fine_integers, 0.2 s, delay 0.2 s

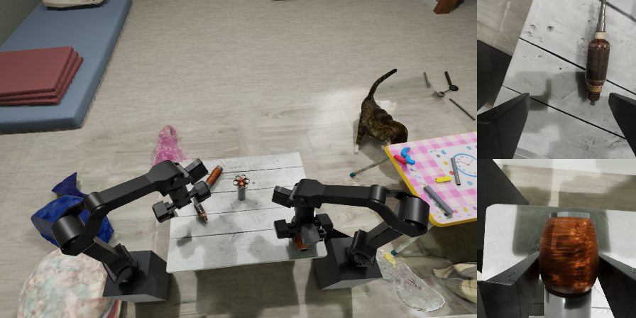R 65 -209 45, -35 -4 -94, -8 100 -1, 42. L 175 189 102, 0 1 -100, 46 -89 -1, 69. Camera -167 13 902, 56 -2 -83, -6 -100 -1
6462,-20887,4522,1093,-27844,395,4170,17525,18864,10237,-30403,-7489,-26,6877

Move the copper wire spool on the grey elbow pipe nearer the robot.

6282,-20994,4408,1167,-27869,311,3460,17534,18866,10255,-30393,-7512,-31,7024
